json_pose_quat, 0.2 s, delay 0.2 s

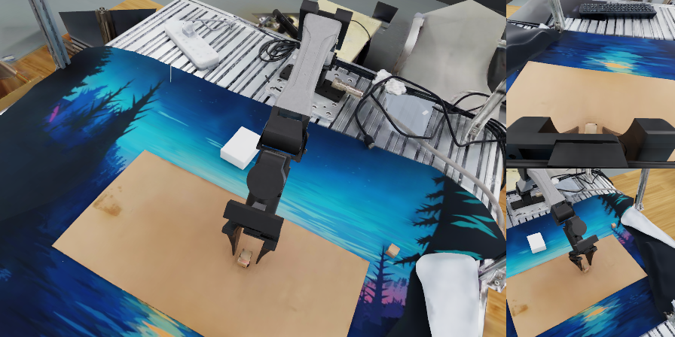R 585 108 36, 70 13 -71, 19 -98 0, 45. Camera 855 199 680, -57 -23 -79, -49 86 10
{"arm": {"position": [0.585, 0.108, 0.036], "rotation": [0.034, -0.920, -0.087, -0.382], "gripper": 0.045}}

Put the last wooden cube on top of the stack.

{"arm": {"position": [0.524, 0.129, 0.092], "rotation": [0.061, -0.908, -0.155, -0.384], "gripper": 0.046}}
